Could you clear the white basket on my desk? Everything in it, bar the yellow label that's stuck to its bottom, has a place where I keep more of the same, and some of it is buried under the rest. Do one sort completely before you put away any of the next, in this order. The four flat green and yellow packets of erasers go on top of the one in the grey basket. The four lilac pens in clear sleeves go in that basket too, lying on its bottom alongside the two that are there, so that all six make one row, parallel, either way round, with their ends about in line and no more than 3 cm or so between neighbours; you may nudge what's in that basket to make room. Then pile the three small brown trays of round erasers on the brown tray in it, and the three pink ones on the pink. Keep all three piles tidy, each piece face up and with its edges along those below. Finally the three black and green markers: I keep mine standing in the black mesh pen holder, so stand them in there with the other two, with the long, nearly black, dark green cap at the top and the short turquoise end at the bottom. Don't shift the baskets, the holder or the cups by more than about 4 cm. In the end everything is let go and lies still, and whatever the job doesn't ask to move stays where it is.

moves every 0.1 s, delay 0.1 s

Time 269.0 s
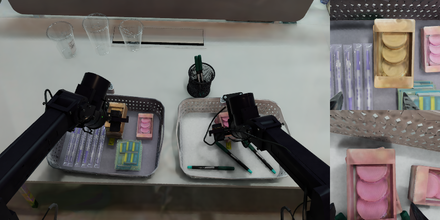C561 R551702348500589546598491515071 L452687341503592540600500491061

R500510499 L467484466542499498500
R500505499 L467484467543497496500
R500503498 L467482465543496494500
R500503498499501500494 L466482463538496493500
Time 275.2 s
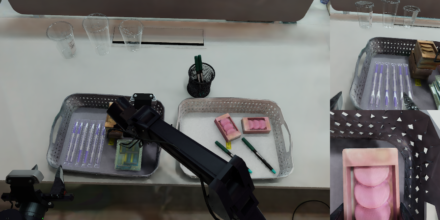C561 R483705348505589545600496496050 L424678307503525597600494498061

R496497500500499502512
R496497500500499502507
R496497500
R496497500
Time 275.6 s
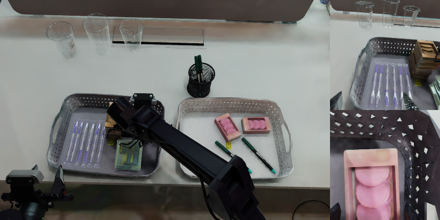C561 R483705348505589545600496496061 L424678307503525597600494498061

R497497500
R498498500
hold
hold
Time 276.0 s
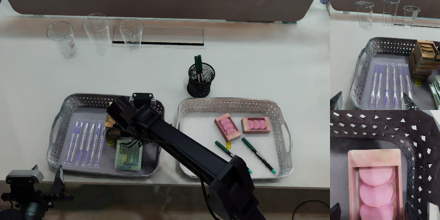C561 R482704348504589545600497497061 L424678307503525597600494498061

hold
R500487500
R500474500
R510464498500498500500
R520462496499496498500
R541470496499493498500
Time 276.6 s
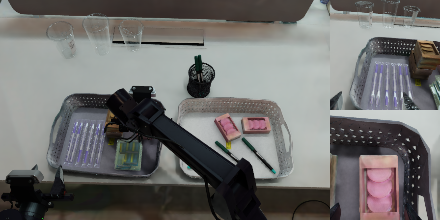C561 R483693348501589546600499499061 L424678307503525597600494498061

R559478497499491499500
R568489499500489500500
R567496500502486501500
R566500499502484501500
